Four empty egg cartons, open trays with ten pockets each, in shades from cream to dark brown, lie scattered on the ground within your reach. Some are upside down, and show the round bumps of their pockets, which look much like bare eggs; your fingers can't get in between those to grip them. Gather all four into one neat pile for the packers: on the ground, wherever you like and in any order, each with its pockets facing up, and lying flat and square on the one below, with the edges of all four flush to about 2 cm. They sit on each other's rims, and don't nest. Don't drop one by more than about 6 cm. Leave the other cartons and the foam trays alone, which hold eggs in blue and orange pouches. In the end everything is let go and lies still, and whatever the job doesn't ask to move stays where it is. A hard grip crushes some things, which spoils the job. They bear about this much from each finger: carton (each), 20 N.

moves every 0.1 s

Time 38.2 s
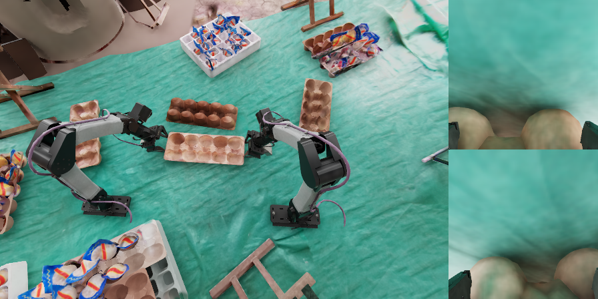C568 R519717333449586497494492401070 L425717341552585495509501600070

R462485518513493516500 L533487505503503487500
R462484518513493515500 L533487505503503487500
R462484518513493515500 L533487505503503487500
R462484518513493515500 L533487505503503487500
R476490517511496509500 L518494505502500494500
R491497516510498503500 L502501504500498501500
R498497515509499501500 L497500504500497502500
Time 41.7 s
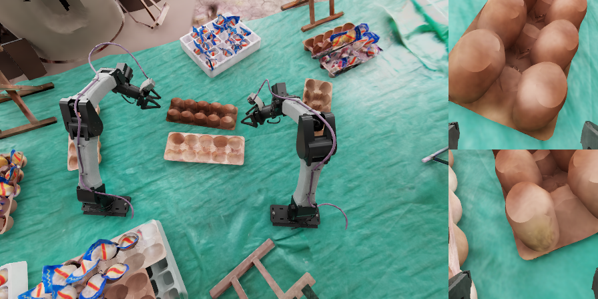C568 R518706371417555509534538586070 L415703392581559494514472405070

R498502532545479503500 L495512512530523491500
R498505527537484502500 L495515506522517492500
R499506525531488502500 L496516503516513493500
R500503522523492502500 L496512502509508495500
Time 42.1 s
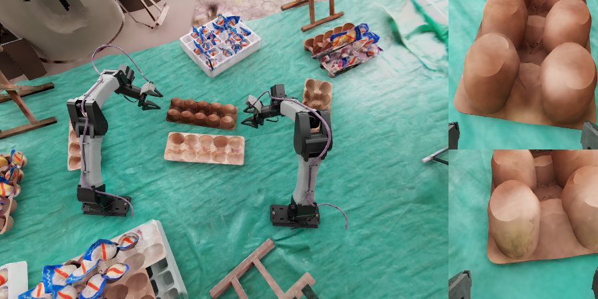C568 R517710374415551509519514597070 L415709395584554493495496400070

R501499520517496502500 L497508501505505497500
R501495518513498502500 L497503499501502498500
R501492517511500502500 L496499498
R502492516510500501500 L496499498498500498500
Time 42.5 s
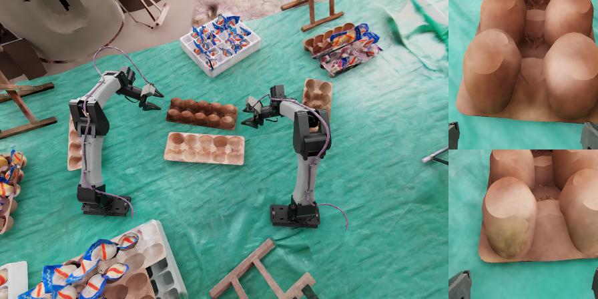C568 R517711375414550509516509598070 L415710396584554493491501400070

R502493516509500501500 L496499498497499498500
R502493515508500501500 L496499499497499498500
R502494513507501501500 L497500498496499499500
R501497509505501501500 L498500498497499499500
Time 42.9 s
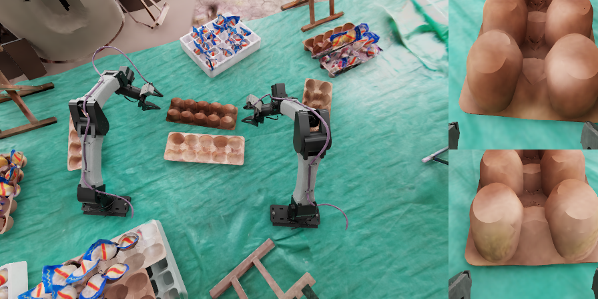C568 R517710378414549512516503599070 L414709396585553493492501400070

R500499504 L499502497
L500502498
L500502498
R500502498 L500502498
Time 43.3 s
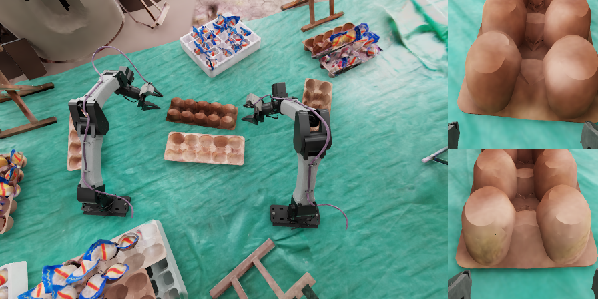C568 R517709379414548514516499599070 L414709396585552493492500400070

R500502497 L500503499
R500502497 L500502499
R500502497 L500502499
R500502498
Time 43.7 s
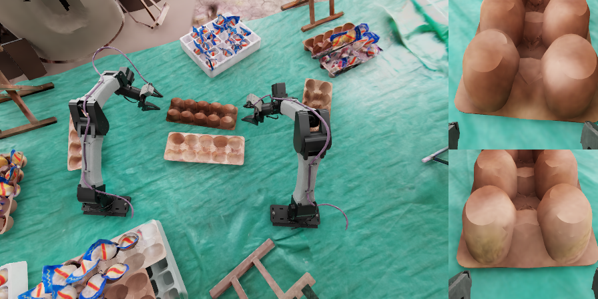C568 R517709379414548514516500599070 L414710395585552492492499400070

R500501498
hold
hold
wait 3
R497514503 L503513503500501500500
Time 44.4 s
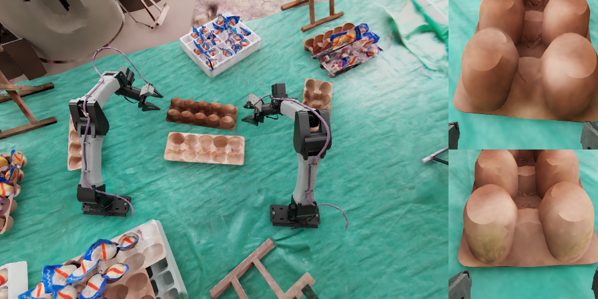C568 R517710379414548514516501599070 L414710395585552492492499400070

R494528506 L505527504
R488536507 L510535503500503500500
R485536507 L516536501501504500500
R480520508 L520521501502505500500
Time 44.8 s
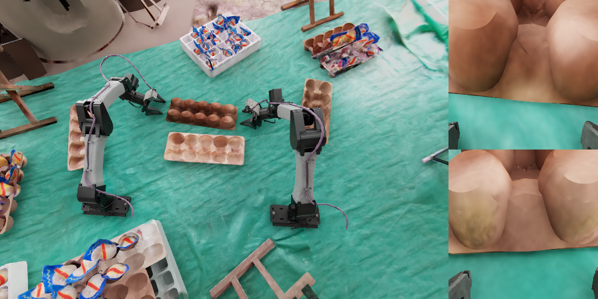C568 R516721379413548512517505598070 L415721395585551490491495400070

R477507509504499499500 L525506501504506500500
R480500510504500499500 L524503500503505502500
R484499511504501498500 L520502497502504502500
R483493509506499500500 L520498494500505500500
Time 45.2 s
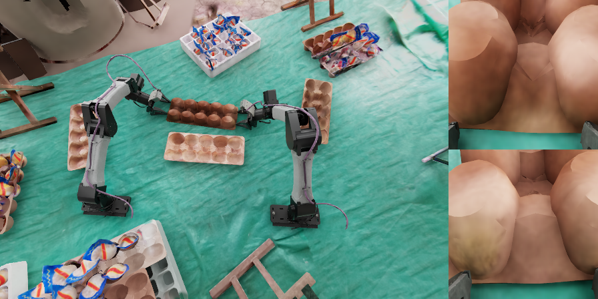C568 R511722379413548511516505599070 L420721395585551488488498401070

R478488506507496502500 L526493490500506497500
R468480499509491505500 L538486485499508493500
R458472493510487508500 L551480479498511489500
R460464490510487508500 L550470477499510489500
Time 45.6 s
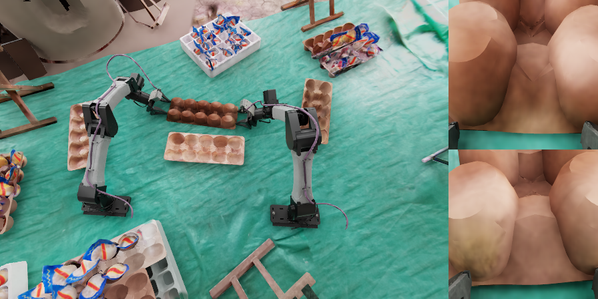C568 R511721380413548512516505599070 L420721396585551488487498401070

R463456486509487509500 L550461475500509488500
R466449482509486509500 L550454469500508487500
R468440479510486510500 L550445467501507487500
R470436477511486511500 L551439467503507486500
